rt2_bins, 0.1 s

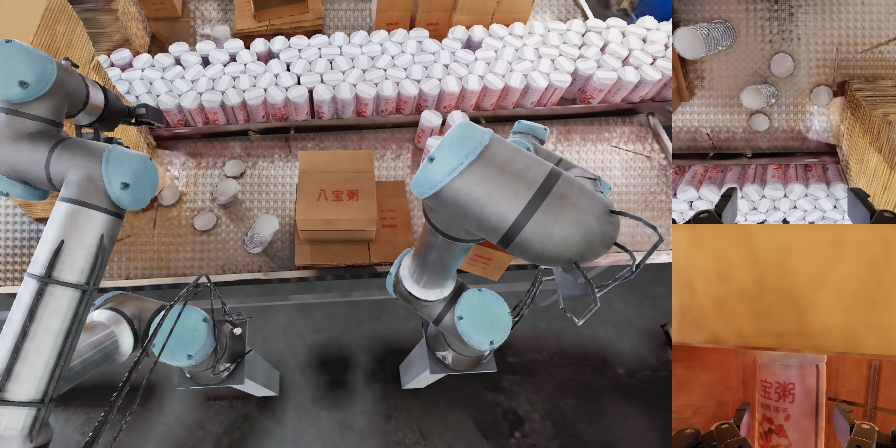R 220 -398 75, -55 23 -80, 73 -33 -60, 71. L 371 373 423, 50 1 -87, 0 100 1, 88. Camera -190 -13 1020, 47 0 -88, -5 -100 -2

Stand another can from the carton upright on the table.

0 127 128 127 128 128 128 48 128 128 128 128 128 128 0
